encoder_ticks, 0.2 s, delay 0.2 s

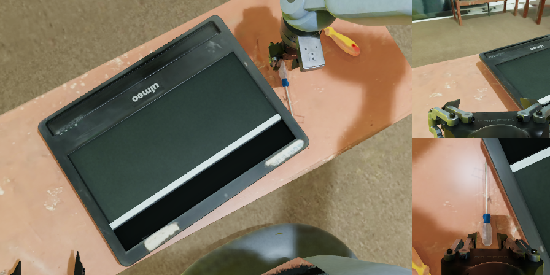R joints -129 -56 60 91 -5 24 -36, 462 -258 30, 0 0 -100, 29 96 0, 35. L joints 111 -77 -72 -135 -17 33 41, 297 329 136, 78 -23 -59, -28 -96 1, 103. Camera 175 70 1095, 20 -10 -97, -43 -90 0
580,1416,2726,3084,1992,2316,1639,35,3313,1168,1227,509,1851,2424,2509,103

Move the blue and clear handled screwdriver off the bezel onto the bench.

560,1410,2726,3075,1983,2308,1650,36,3313,1168,1227,509,1851,2424,2509,103
